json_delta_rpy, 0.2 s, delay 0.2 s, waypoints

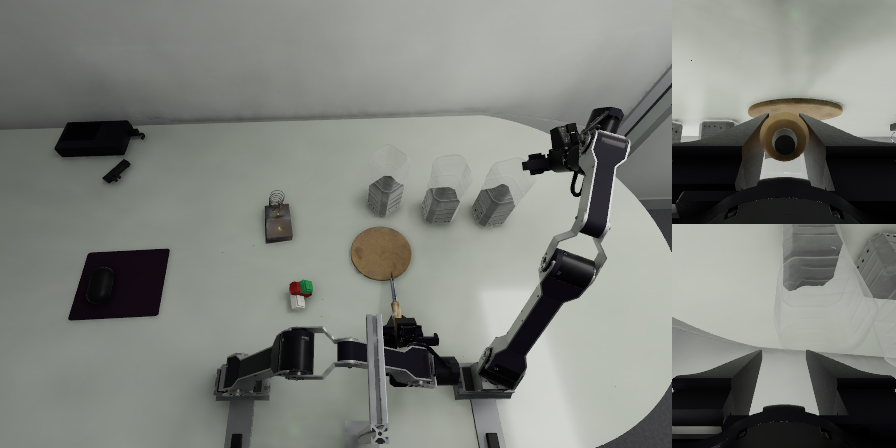R 486 -460 252, 58 9 -81, -17 99 -1, 44. L 141 -95 62, 79 1 -61, -1 100 0, 24. Camera -127 41 989, 51 2 -86, 0 -100 -2

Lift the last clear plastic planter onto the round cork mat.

{"right": {"position": {"x": 0.5, "y": -5.7, "z": -2.9}, "rotation": {"roll": 0.1, "pitch": -0.3, "yaw": -0.5}}, "left": {"position": {"x": -0.3, "y": 0.0, "z": -0.2}, "rotation": {"roll": 0.2, "pitch": -0.2, "yaw": 0.0}, "grip": 0.00}}
